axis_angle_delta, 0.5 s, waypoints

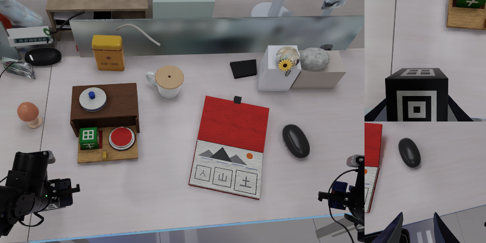R 233 -430 170, 63 -14 -77, -21 -98 0, 39. L 271 272 96, 35 4 -93, 13 -99 1, 58. Camera 30 15 865, 49 -9 -86, -7 -100 7

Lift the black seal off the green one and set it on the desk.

right position: 0.0 0.0 0.0; rotation: -0.89 0.45 -0.03 0.1; gripper: 4.0
left position: -0.6 4.9 -2.7; rotation: 0.07 0.19 0.98 4.2; gripper: 1.6
